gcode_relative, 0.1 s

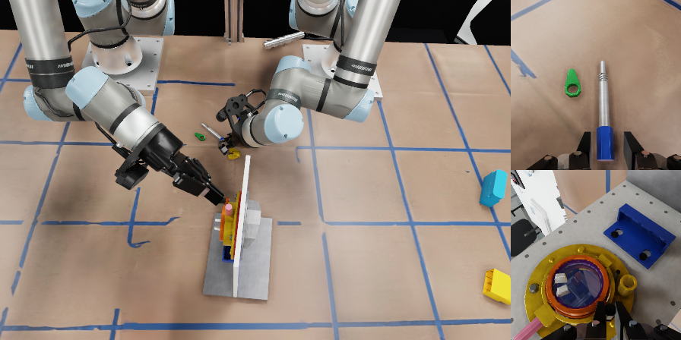R 579 -25 224, 51 75 -42, -70 7 -71, 11. L 304 -16 21, -41 -42 -81, -73 69 1, 31. Camera 850 11 814, -49 6 -87, 2 100 6

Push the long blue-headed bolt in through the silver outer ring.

T1 G91 G1 X0.0 Y0.0 Z0.0 A0.0 B0.0 C0.0 S0.0
T2 G91 G1 X0.0 Y0.0 Z0.0 A-0.7 B0.8 C0.0 S30.4
